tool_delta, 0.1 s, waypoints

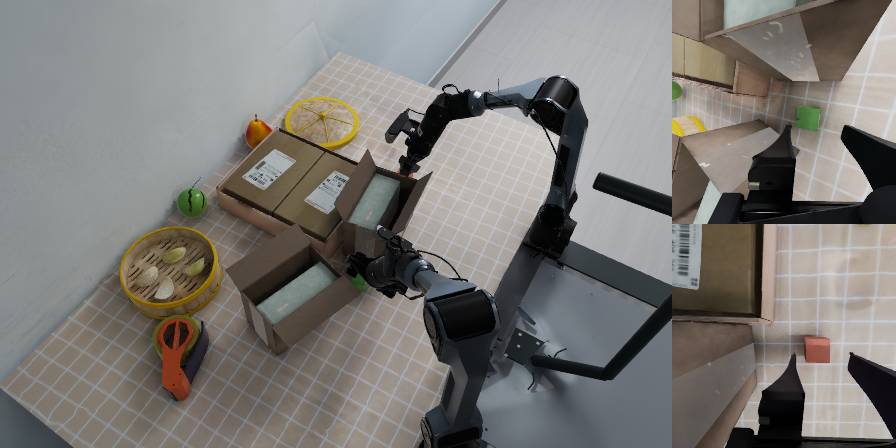R 194 1078 1041, -23 97 12, 48 0 88, 65. L 72 1081 693, -26 87 41, 86 40 -32, 66. Camera 1140, 0 79 62, 100 0 0

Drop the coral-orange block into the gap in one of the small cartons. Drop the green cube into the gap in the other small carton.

R500498534500501499493 L501499531499501503492
